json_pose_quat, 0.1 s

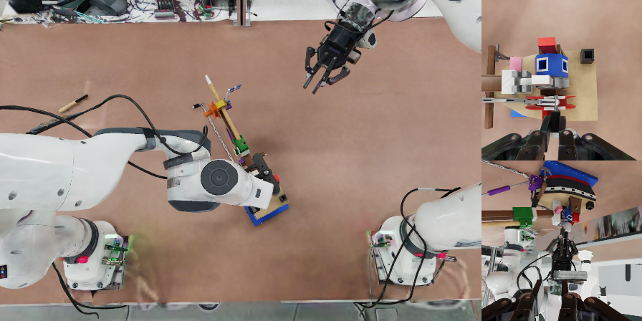R 371 -178 374, -73 56 -40, -60 -80 -2, 22. L 115 -6 181, 14 -20 -97, -89 -45 -3, 10. Camera -85 18 1042, 34 0 -94, -1 -100 -1
{"right": {"position": [0.371, -0.178, 0.374], "rotation": [0.182, -0.796, 0.257, 0.516], "gripper": 0.022}, "left": {"position": [0.115, -0.006, 0.181], "rotation": [0.050, 0.845, -0.520, 0.113], "gripper": 0.010}}

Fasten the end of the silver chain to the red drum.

{"right": {"rotation": [0.182, -0.796, 0.257, 0.517], "gripper": 0.021}, "left": {"position": [0.121, -0.002, 0.178], "rotation": [0.051, 0.844, -0.522, 0.116], "gripper": 0.000}}
